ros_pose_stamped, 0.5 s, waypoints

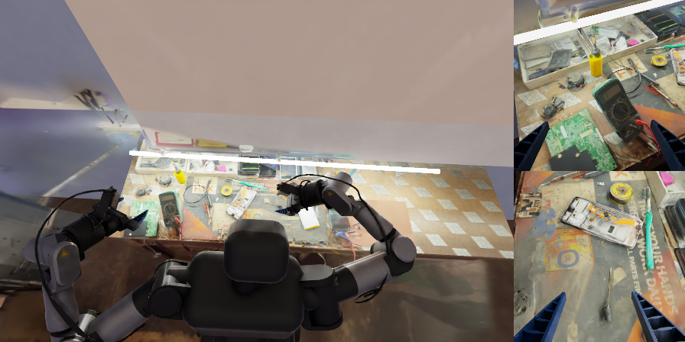R 346 -105 76, 8 67 -74, 100 -7 4, 69. L 245 409 226, 74 -31 -60, -39 -92 0, 101. Camera -83 -42 1116, 48 3 -88, 5 -100 0
right_pose: {position: {x: 0.3463, y: -0.1054, z: 0.0763}, orientation: {x: -0.678, y: -0.640, z: -0.279, w: 0.232}}
right_gripper: {position: 0.0692}
left_pose: {position: {x: 0.2452, y: 0.4088, z: 0.2256}, orientation: {x: 0.876, y: -0.177, z: 0.440, w: 0.087}}
left_gripper: {position: 0.1010}

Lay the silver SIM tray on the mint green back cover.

right_pose: {position: {x: 0.3833, y: 0.0509, z: 0.0568}, orientation: {x: -0.576, y: -0.803, z: -0.086, w: 0.123}}
right_gripper: {position: 0.0565}
